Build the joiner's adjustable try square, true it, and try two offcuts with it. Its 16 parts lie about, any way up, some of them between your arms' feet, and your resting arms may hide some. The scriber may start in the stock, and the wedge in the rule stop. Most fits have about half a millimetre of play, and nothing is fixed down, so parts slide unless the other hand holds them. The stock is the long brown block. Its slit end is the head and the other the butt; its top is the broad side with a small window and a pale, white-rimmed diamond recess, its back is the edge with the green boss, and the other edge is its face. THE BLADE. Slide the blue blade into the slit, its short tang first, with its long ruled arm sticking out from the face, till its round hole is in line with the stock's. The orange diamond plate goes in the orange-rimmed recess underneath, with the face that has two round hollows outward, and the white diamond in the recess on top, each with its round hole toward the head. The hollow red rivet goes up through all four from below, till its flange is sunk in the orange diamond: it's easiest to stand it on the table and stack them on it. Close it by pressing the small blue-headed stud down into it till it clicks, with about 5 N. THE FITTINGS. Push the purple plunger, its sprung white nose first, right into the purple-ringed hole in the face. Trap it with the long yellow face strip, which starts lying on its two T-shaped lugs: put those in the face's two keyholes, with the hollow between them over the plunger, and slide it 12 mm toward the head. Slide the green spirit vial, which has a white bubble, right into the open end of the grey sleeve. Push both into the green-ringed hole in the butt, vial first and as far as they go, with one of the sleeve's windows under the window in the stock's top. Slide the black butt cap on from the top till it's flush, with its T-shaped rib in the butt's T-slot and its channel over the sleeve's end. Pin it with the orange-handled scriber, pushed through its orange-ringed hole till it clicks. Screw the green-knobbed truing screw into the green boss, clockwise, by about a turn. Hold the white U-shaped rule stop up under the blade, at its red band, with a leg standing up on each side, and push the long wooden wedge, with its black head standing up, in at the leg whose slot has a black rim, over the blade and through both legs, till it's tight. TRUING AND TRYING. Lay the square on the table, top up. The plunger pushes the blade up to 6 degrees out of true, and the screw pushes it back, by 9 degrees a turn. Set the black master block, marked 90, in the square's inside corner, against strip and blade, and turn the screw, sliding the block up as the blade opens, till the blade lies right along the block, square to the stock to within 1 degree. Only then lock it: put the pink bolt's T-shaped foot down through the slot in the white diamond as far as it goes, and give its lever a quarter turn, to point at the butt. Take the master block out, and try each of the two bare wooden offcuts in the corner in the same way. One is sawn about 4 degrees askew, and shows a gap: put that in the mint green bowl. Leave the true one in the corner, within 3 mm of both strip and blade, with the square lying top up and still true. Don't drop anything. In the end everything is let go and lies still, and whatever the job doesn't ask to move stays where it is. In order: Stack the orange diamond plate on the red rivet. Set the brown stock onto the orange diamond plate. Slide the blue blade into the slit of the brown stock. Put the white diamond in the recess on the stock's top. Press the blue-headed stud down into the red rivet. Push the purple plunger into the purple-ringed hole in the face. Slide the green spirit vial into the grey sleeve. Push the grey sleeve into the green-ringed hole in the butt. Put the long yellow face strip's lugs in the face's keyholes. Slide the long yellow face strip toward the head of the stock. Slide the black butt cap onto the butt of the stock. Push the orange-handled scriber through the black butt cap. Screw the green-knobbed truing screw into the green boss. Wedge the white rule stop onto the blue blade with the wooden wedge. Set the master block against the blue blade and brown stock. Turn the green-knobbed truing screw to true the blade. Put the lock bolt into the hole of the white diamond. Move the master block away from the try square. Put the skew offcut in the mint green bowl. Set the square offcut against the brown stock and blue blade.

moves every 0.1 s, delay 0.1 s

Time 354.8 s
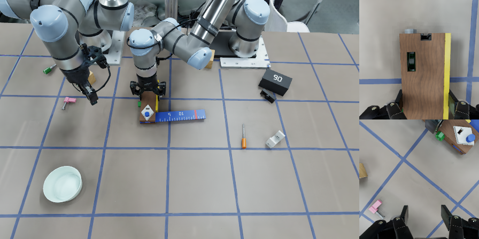C560 R426665367500600500565500424059 L476699389501600499600499500071

L500504500
L501503500
L501503500
L501503500
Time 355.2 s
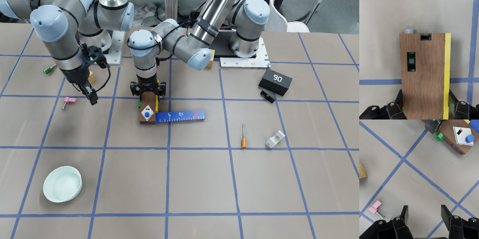C560 R426665367500600500565500424059 L475699389501600499600499500071

L500500500
hold
L500499500
L501498501
L501498501
L501498500500500500517
L501498500500500500517
L500499500500500500517
L500499500500500500517
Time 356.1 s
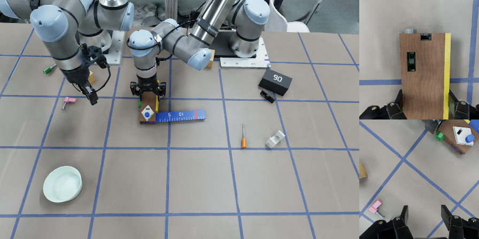C560 R426665367500600500565500424059 L476699389501600500600499500072

L500486500500500500513
L500474500
L500457500
L500444499
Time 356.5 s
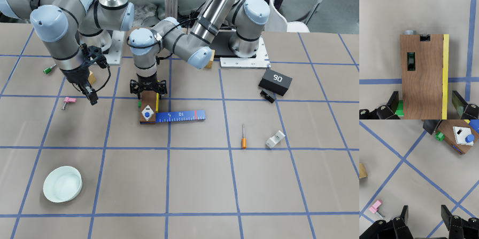C560 R426665367500600500565500424059 L476697389501600500600499500087

L500453499
L500466499
L500480500
L500490500
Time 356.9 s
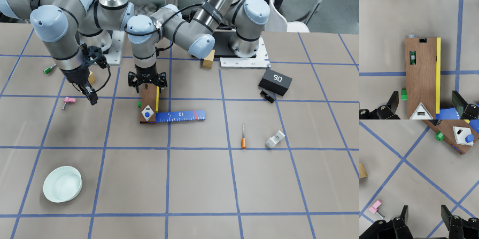C560 R426665367500600500565500424059 L476686389501600500600499500087

L499495500
L499500500
L499502500
L500504500
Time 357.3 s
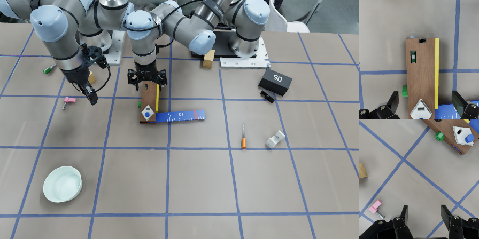C560 R426665367500600500565500424059 L476683389501600500600499500087

L500504500
L500504500
L500504501
L501503501
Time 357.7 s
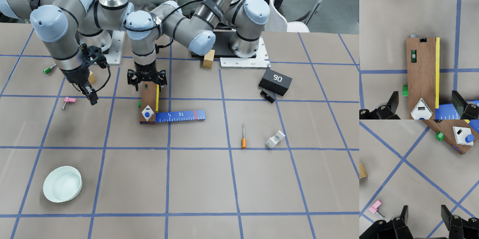C560 R426665367500600500565500424059 L475683389501600499600499500087

hold
hold
hold
hold
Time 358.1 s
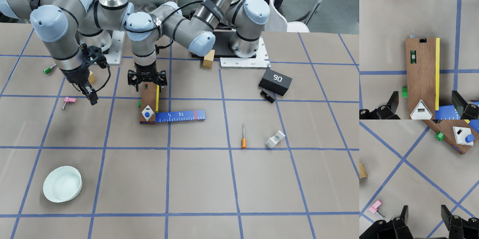C560 R426665367500600500565500424059 L476684389501600500600499500087

hold
L505499496500498500500
L519499488499492500500
L542499475499483500500
L570500461498471499500
L599500451498459498500
L627502447498448498500
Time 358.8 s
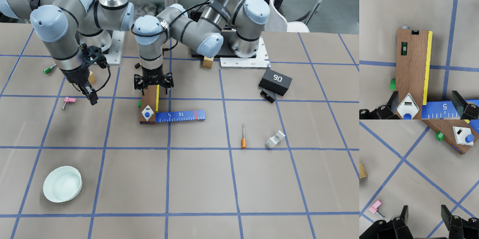C560 R426665367500600500565500424059 L484684384502600499599498513087

L605501459498457498500
L623503464498450498500
L639504473498444497500
L613504481498454498500
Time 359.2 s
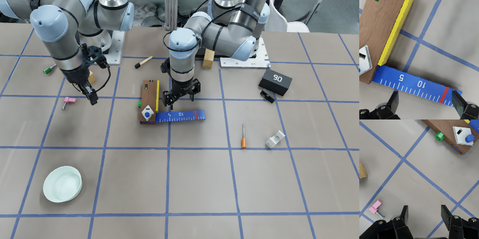C560 R426665367500600500565500424059 L512685372504600499586497550087

L631505490498446497500
L642507504498439497500
L615506507498450497500
L625508520498443497500
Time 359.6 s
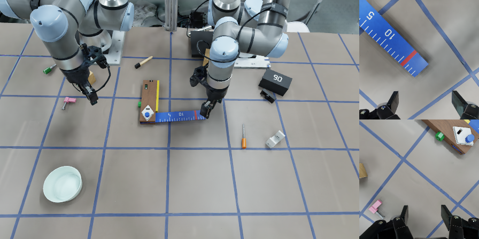C560 R426665367500600500565500424059 L544686369507600500556496583087

L628509534498438496500
L601508530498450497500
L603509542498446496500
L599511551499444496500
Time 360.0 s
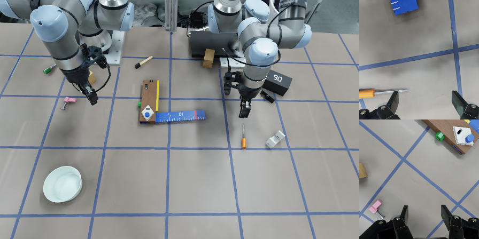C560 R426665367500600500565500424059 L573688374509600503512496599087

L596512560499441495500
L589513565499441495500
L574513563499446495500
L557511555499454496500
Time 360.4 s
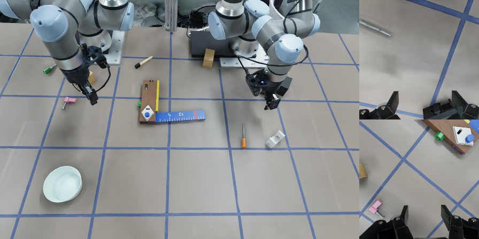C560 R426665367500600500565500424059 L599691389511599507460498591087

L540508542499466497500
L524505528499478498500
L514503516499487499500
L507501508499494499500
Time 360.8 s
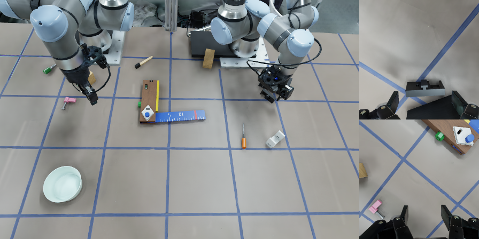C560 R426665367500600500565500424059 L608693399511599509437500577087

L504500503500497500500
L502500501
hold
hold
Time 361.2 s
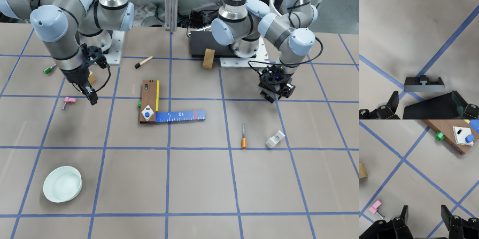C560 R426665367500600500565500424059 L609694400511599510435500576087

hold
L500501499
L500503499
L500505499
L500506499499501500500
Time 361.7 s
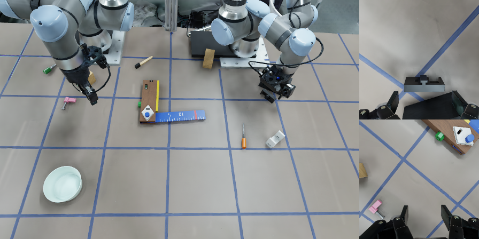C560 R426665367500600500565500424059 L609694399511599510435500576087

L499506500
L498506501
L499506501
L499506501500501500500
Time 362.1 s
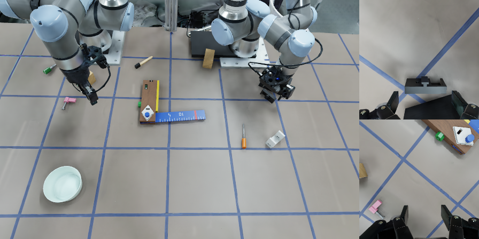C560 R426665367500600500565500424059 L609695399511599509435500576087

L499506501
L499505501
L499504501
L499504501
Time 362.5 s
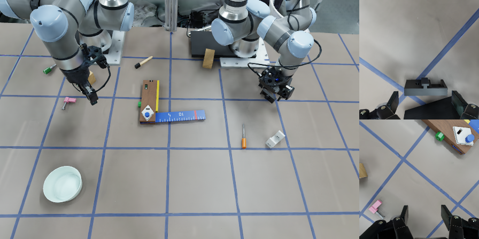C560 R426665367500600500565500424059 L609696399511599509435500576087

L499504501
L499504501
L499504501
L499505501
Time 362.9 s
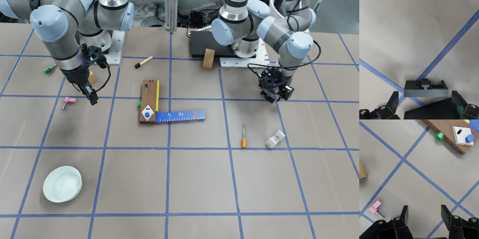C560 R426665367500600500565500424059 L609697399511599509435500576087

L499505502
L499504502
L499503502
L500502501
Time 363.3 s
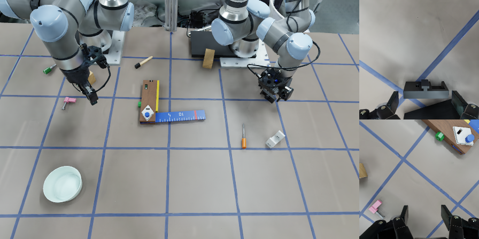C560 R426665367500600500565500424059 L609698399511599509435500576087

hold
hold
hold
hold
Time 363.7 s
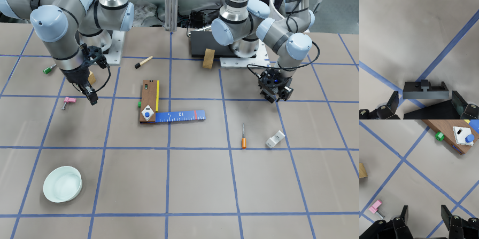C560 R426665367500600500565500424059 L609698399511599509436500576087

hold
L500500500500501500460
L500500500500501500460
L500500500500500500460
hold
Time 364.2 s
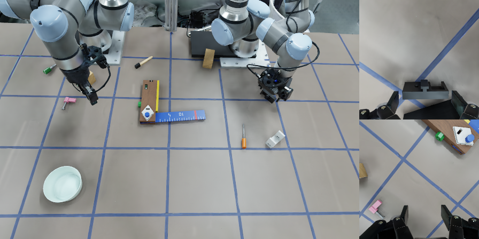C560 R426665367500600500565500424059 L609698399511599509436500577071

L500500500500500500460
L499497501500500500460
L499498500500500500460
L499498500
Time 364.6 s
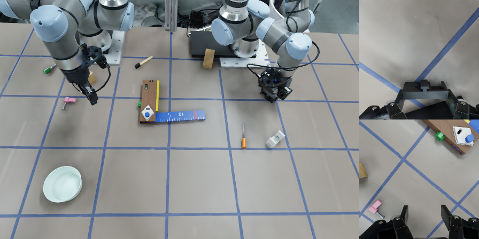C560 R426665367500600500565500424059 L609698400511599509436500577070

hold
hold
hold
L500482499
L500464499
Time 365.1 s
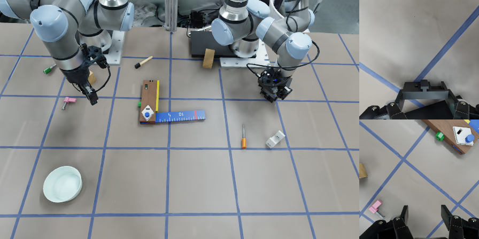C560 R426665367500600500565500424059 L609698400511599509436500577070

L501448499
L500437500
L500449500
L500464501
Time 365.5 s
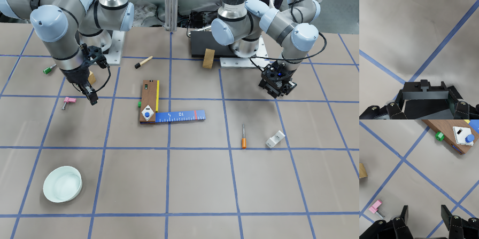C560 R426665367500600500565500424059 L609687399511599509436500577070

L500479501
L500490500
L500495500
L501498500
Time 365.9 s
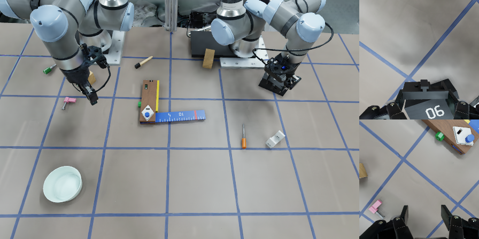C560 R426665367500600500565500424059 L608681400511599509436500577070

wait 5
L499501499
L495501497500499500490
L491500493499497500490
L484499488499496500490
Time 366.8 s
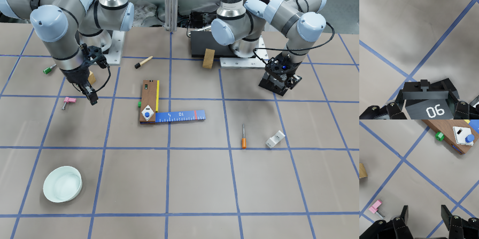C560 R426665367500600500565500424059 L609680399511599509436500577070

L478498483498494500490
L470497479498493500490
L462497475497491501490
L455497473497490501490
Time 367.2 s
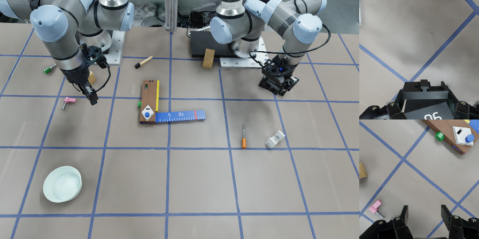C560 R426665367500600500565500424059 L603680395510599508432501573070

L447497471497488501490
L439497471497487502490
L431497472497486502490
L424497473497485502490
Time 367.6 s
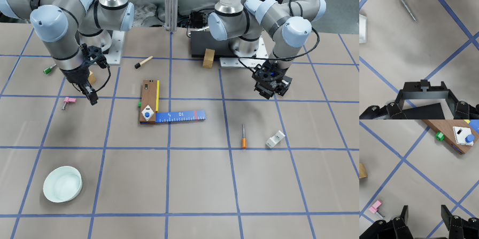C560 R426665367500600500565500424059 L590679388509599506425502566070

L417497476498484502490
L412498480498483503490
L406498485499483503490
L402499491500483503490
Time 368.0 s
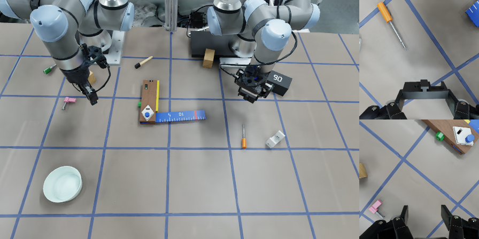C560 R426665367500600500565500424059 L573679383506600505417502556070

L399500497500483503490
L398500504501483502490
L397501510501483502490
L398501517502483502490
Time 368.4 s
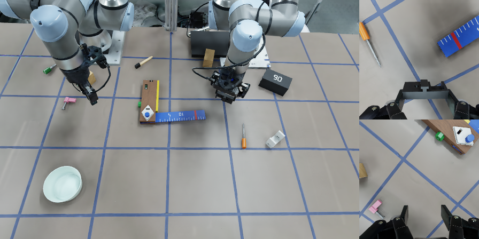C560 R426665367500600500565500424059 L549679382503600506410500544070

L401502522502483502490
L404502528502484501490
L409503532503485501490
L416503534503486500490
